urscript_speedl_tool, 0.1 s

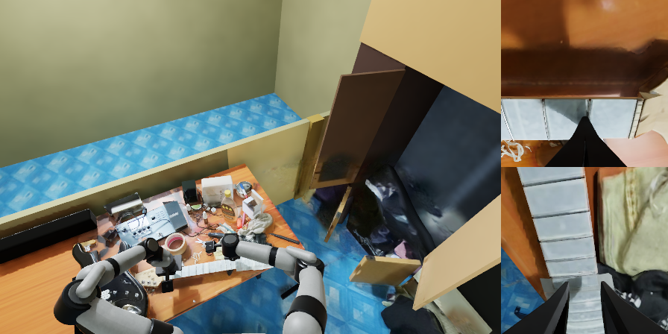R -68 1109 488, 0 100 -4, -5 4 100, 26. L -323 1132 427, 0 100 1, -98 0 -17, 0. Camera 1179, 1 73 68, 100 -1 0

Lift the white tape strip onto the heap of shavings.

speedl(in_tool([-0.001, 0.001, 0.037, -0.01, 0.00, -0.07]), a=5) # right
rq_move(190) # right
speedl(in_tool([0.000, 0.000, 0.000, -0.02, 0.00, 0.03]), a=5) # left
rq_move(255) # left
